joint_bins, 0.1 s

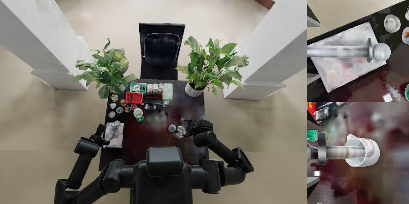R joints -1 -53 17 -149 -164 -64 -82, 284 -179 218, 4 47 -88, -100 8 0, 80. L joints 50 50 38 -140 28 76 -30, 218 422 119, 22 -11 -97, -44 -90 0, 81. Camera 80 42 1339, 35 0 -94, 1 -100 0

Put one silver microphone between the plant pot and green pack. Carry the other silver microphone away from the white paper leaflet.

128 128 128 128 128 128 128 192 124 129 124 130 129 129 130 143
